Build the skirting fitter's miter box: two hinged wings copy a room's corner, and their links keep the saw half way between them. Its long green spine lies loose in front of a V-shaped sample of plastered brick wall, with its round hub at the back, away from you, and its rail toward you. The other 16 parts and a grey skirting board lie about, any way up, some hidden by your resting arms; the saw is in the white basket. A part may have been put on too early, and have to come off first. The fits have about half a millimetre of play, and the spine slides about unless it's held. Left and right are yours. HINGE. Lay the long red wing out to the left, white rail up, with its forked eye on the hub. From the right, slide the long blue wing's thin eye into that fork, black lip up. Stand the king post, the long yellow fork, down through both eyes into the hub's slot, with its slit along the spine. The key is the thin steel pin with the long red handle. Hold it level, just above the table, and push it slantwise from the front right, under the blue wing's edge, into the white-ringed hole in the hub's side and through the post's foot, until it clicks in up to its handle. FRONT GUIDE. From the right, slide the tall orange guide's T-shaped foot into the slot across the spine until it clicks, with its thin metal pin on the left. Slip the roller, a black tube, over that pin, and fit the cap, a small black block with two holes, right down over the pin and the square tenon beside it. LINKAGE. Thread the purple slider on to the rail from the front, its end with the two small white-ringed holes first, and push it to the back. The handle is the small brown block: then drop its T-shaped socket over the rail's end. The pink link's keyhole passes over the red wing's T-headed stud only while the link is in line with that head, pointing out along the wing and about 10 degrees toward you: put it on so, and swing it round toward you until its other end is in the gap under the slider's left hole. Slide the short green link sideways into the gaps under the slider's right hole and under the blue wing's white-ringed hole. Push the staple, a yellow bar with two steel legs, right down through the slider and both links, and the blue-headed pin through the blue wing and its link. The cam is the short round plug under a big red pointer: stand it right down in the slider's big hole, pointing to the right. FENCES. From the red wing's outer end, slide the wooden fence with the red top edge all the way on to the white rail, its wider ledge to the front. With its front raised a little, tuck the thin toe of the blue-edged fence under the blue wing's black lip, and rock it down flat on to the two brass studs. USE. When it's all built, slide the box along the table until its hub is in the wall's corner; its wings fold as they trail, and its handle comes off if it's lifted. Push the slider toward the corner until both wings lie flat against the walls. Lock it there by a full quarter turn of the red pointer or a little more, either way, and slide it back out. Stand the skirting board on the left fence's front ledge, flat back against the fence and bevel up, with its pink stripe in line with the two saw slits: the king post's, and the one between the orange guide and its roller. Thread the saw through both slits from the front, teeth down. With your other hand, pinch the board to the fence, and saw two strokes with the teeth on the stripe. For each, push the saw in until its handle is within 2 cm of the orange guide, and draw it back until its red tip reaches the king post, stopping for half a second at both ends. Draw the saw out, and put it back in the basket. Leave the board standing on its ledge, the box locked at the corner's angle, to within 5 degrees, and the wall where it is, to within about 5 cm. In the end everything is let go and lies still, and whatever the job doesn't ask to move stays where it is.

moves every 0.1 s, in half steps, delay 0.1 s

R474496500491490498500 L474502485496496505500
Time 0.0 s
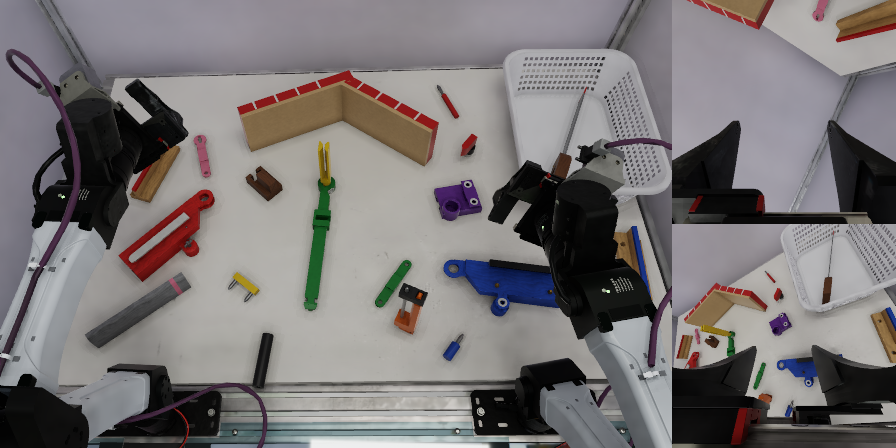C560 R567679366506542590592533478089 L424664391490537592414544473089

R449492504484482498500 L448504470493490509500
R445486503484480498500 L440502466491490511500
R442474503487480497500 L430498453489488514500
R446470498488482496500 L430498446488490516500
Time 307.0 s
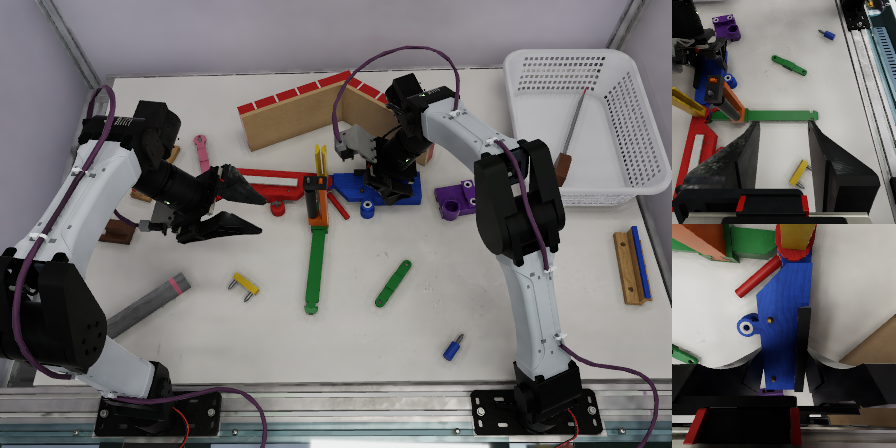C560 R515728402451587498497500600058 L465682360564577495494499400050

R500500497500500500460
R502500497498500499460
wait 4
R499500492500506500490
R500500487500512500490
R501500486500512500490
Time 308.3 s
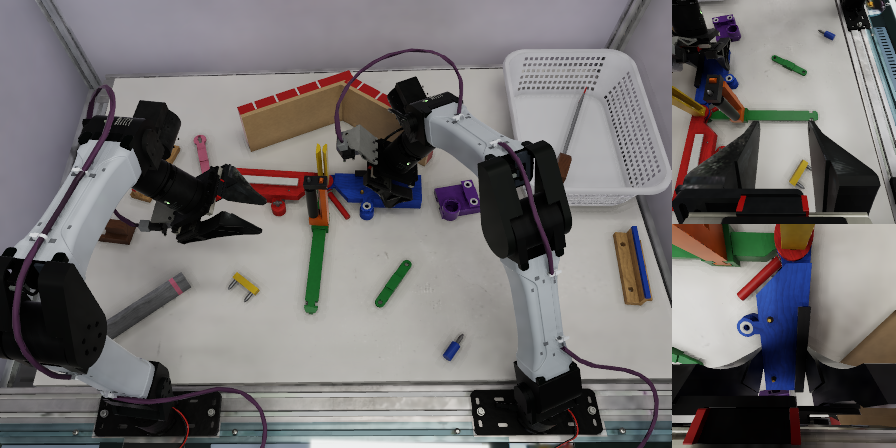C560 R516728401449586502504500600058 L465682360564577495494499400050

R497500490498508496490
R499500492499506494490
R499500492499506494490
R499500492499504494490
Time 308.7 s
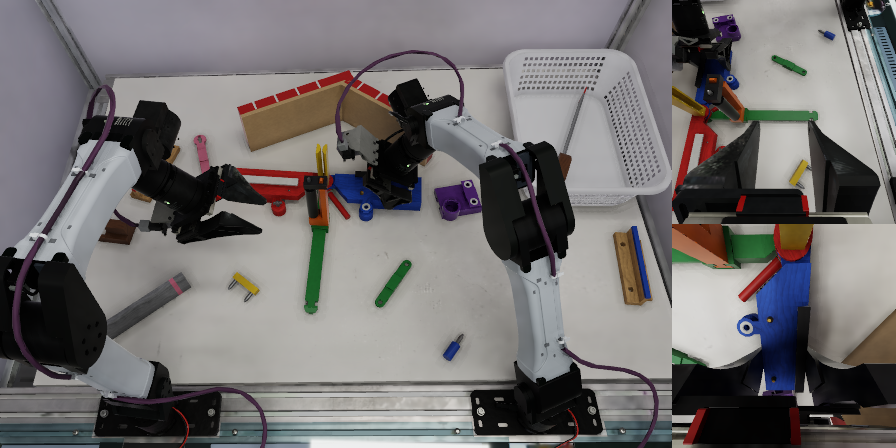C560 R516728400449586503507501600058 L465682360564577495494499400050

R499500492
R501500493
R501502496
R501500496
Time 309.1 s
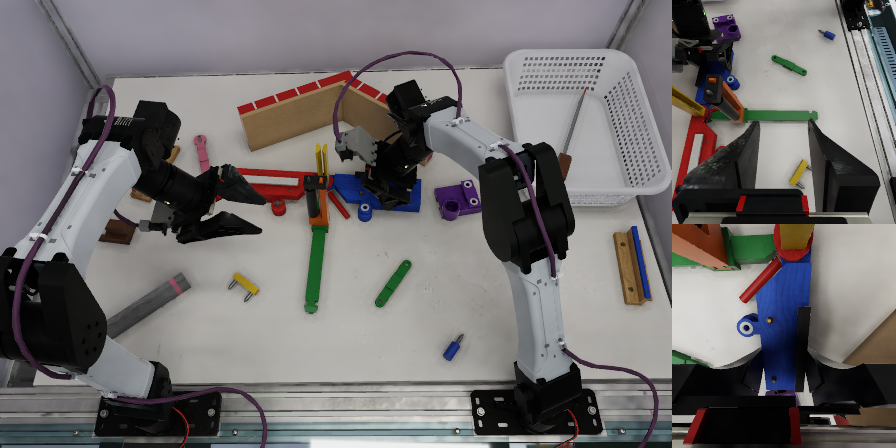C560 R515728400451587504509501600058 L465682360564577495494499400050

R501500496
hold
hold
hold
R501500498500498500524
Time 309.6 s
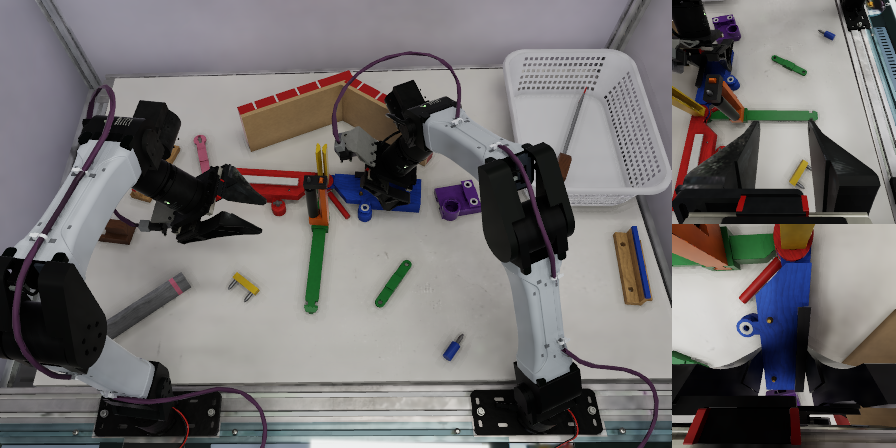C560 R515728400451587504509500600058 L465682360564577495494499400050

R501500498500498500524
R500500500500498500522
R502496504
R504494511
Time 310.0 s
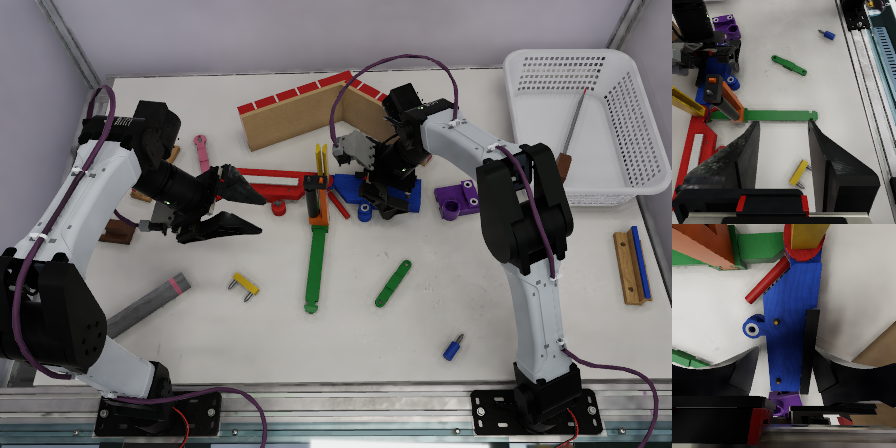C560 R515729398452588502508502600081 L465682360564577495494499400050

R504494511
R504494511
R503484512
R500472513
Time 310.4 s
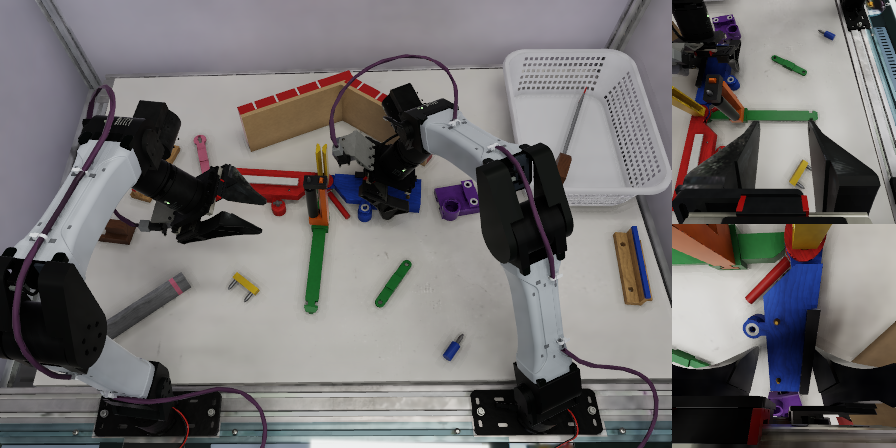C560 R515729398452588502508502600081 L465682360564577495494499400050

R503454510
R503438510
R507418508
R509398505
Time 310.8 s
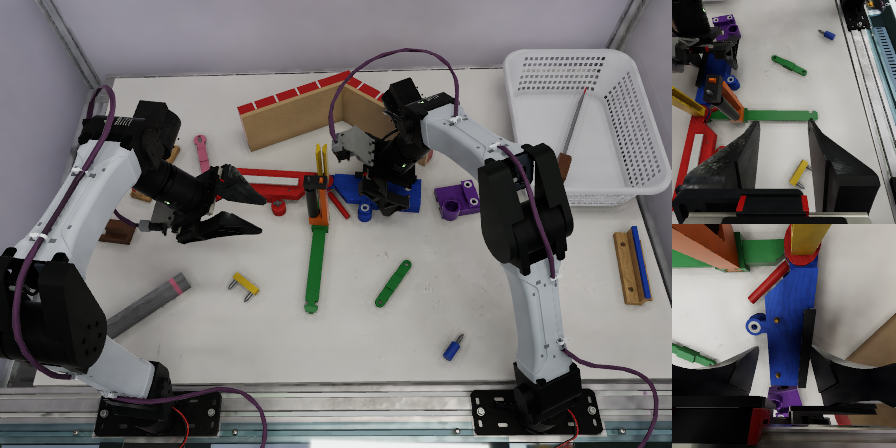C560 R515726398452588501507502600081 L465682360564577495494499400050

R514400501498516499500
R523412493491530493500
R529438482481544488509
R534456479478552483509
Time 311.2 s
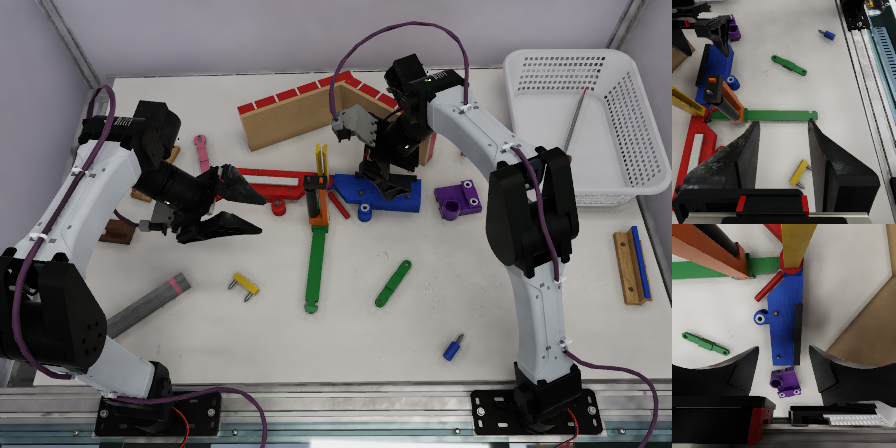C560 R516712399453588504512502599082 L465682360564577495494499400050

R534466479476558482506
R533468480479560481500
R531468483482562481500
R528474484483562482500
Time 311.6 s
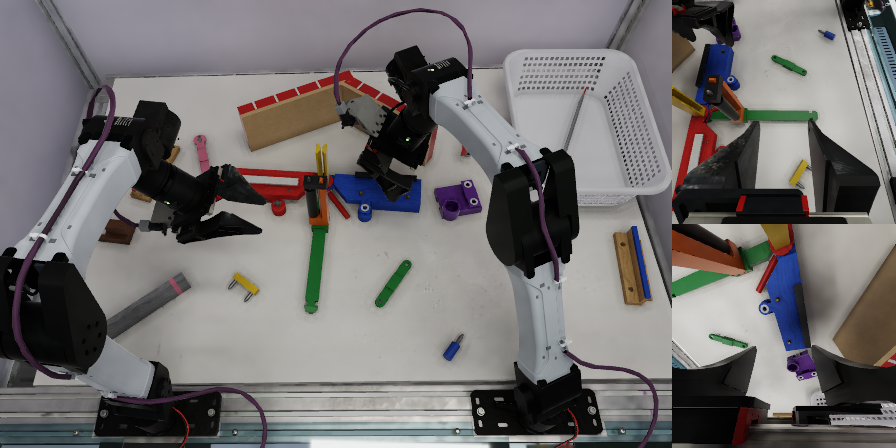C560 R520709395462592504536511593088 L465682360564577495494499400050

R527476485486562482500
R527476488488562483500
R524476488491564483500
R523474490493564482500
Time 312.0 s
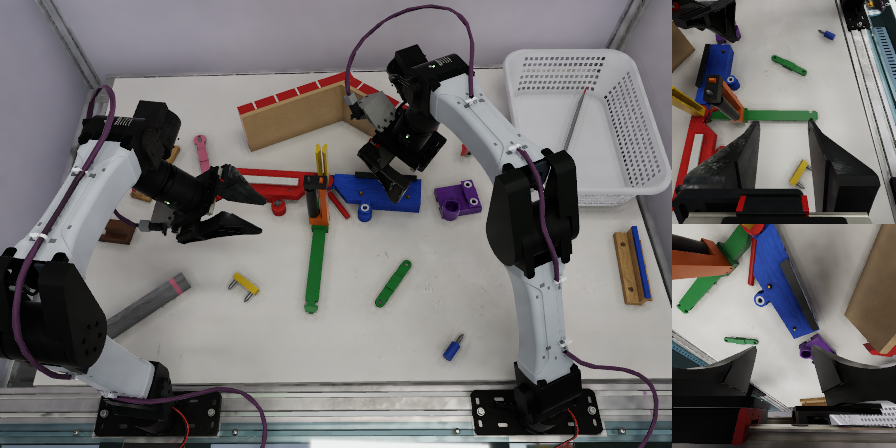C560 R524708393472596504560514579088 L465682360564577495494499400050

R520476490493564482500
R519476492496564482500
R516476492498562483500
R516480492501562483500
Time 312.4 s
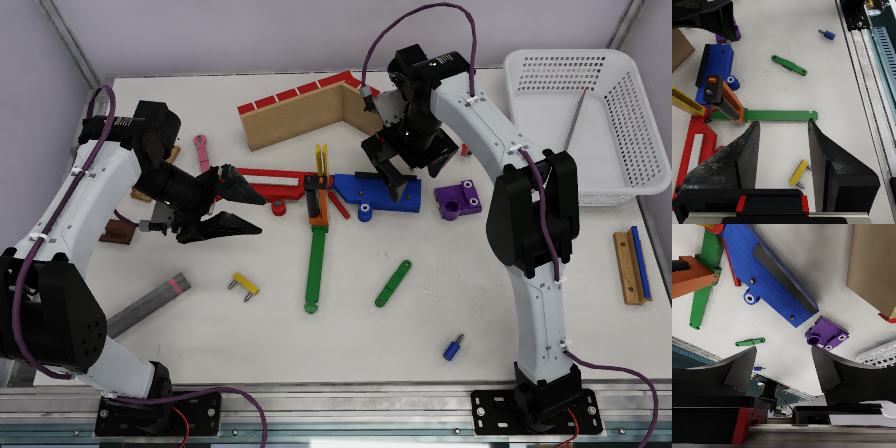C560 R527707391482598506580511559088 L465682360564577495494499400050

R515480494503562482500
R514480495503564482500
R515482494506564482500
R516484495506564482500
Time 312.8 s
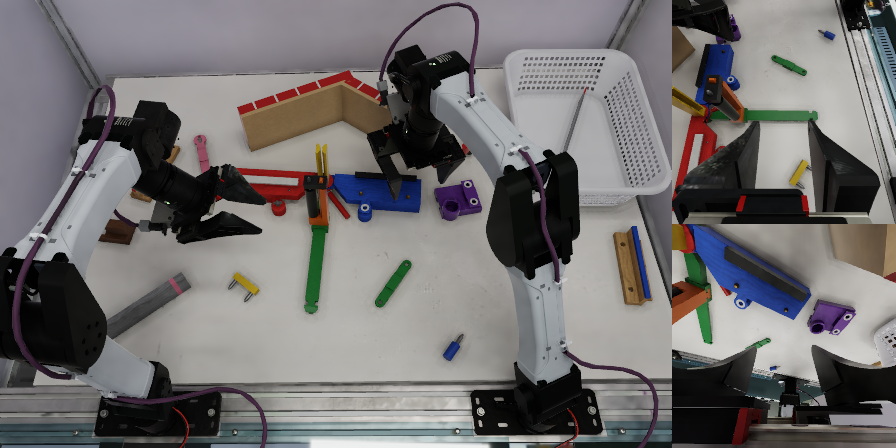C560 R529706390491599508594506535088 L465682360564577495494499400050

R518484496507564481500
R519488495507564481500
R519490495510564480500
R520490497510564480500
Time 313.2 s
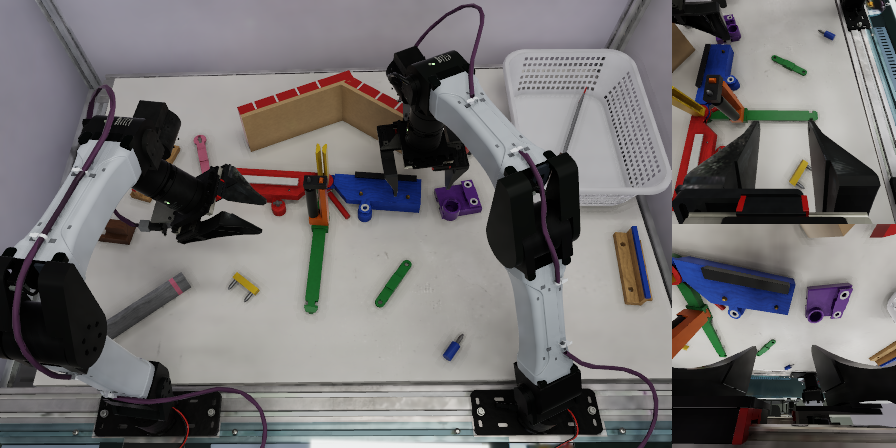C560 R531706389501600510600498508088 L465682360564577495494499400050

R521492499513562480500
R522494497513562480500
R526496500514562478500
R527498498516564479500
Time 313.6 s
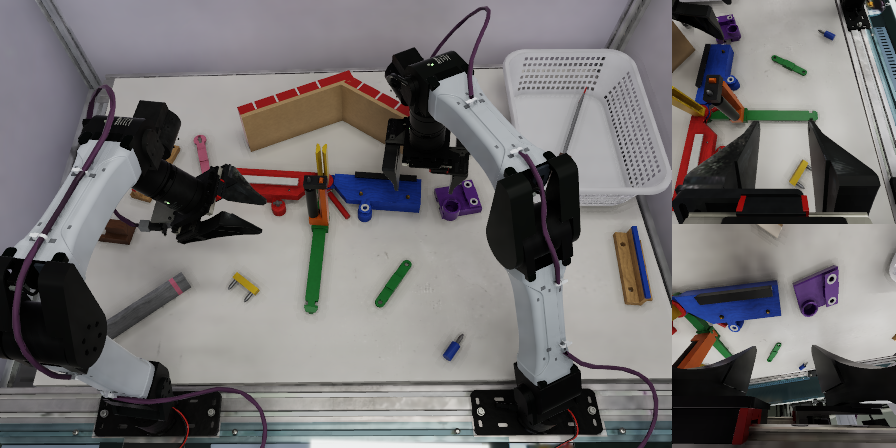C560 R533705389511599512598492480088 L465682360564577495494499400050

R528500499517564478500
R530500500518562476500
R529500505521562476500
R531500506521560476500
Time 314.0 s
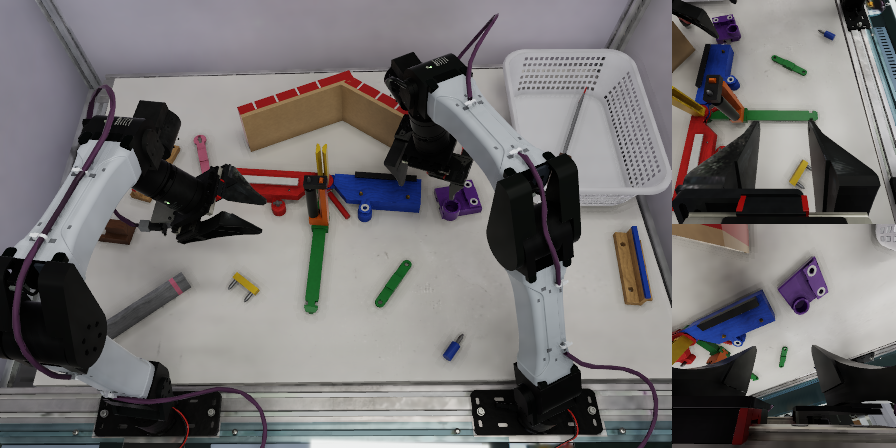C560 R536706390521597513588487454088 L465682360564577495494499400050

R534504506524560476500
R536506505524560476500
R538512507525560474500
R537510511528558474500
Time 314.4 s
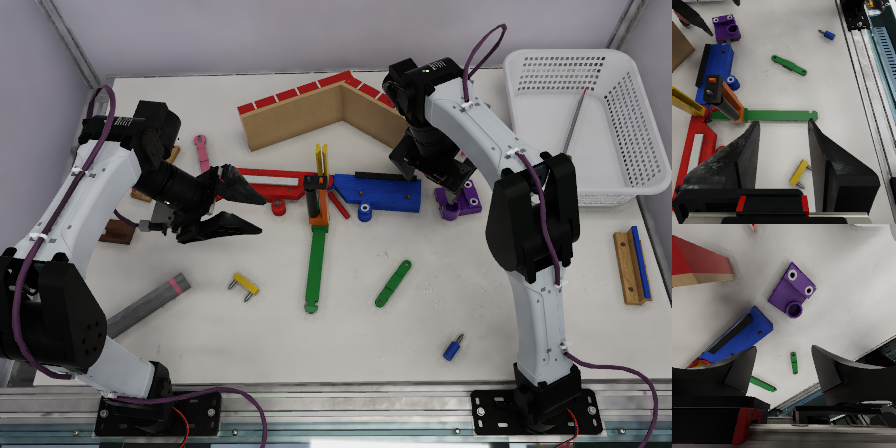C560 R538707391532594514571486431088 L465682360564577495494499400050

R539514512528558474500
R540520513528558471500
R543530513525554471500
R541538512520548470500
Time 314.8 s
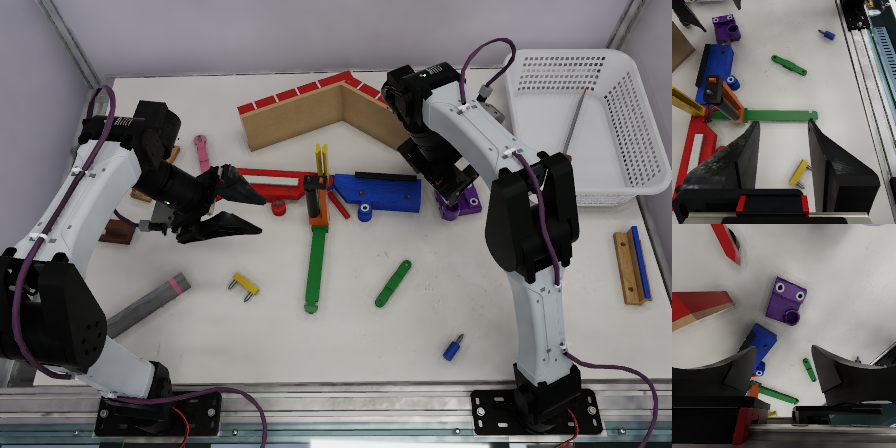C560 R541708393542590516550492414088 L465682360564577495494499400050

R539548508515540471500
R532544504508530473500
R532542502507524475500
R529536502507520475500
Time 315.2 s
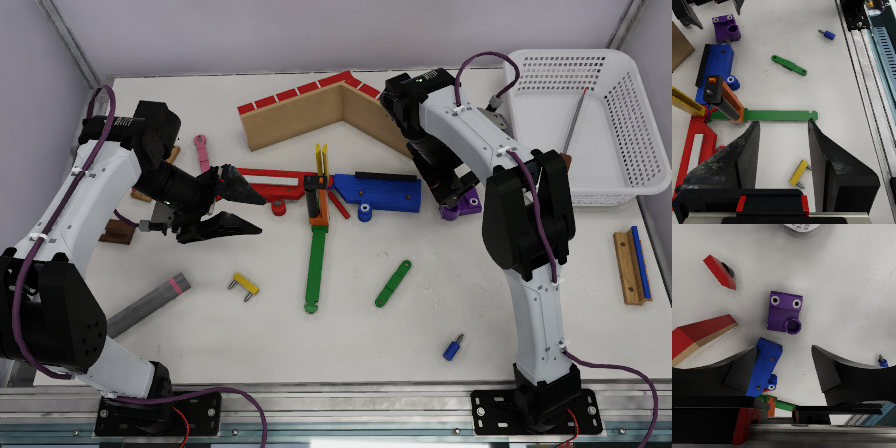C560 R544711394549586514533497406088 L465682360564577495494499400050

R530534500507518475500
R529536502507518475500
R527538501506518476500
R527538501506516476500
